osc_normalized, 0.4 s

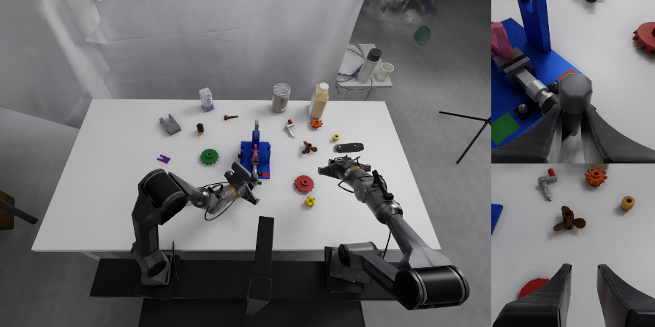R 293 -282 174, 75 5 -66, 6 -100 0, 21. L 287 -12 48, 59 -63 -51, -73 -68 -1, 13. Camera -173 38 927, 52 -2 -85, -1 -100 2

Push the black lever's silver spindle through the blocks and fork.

[0.000, 0.000, 0.000, 0.000, 0.000, 0.000, 0.62, 0.061, 0.002, -0.001, 0.000, 0.000, 0.000, 1.00]
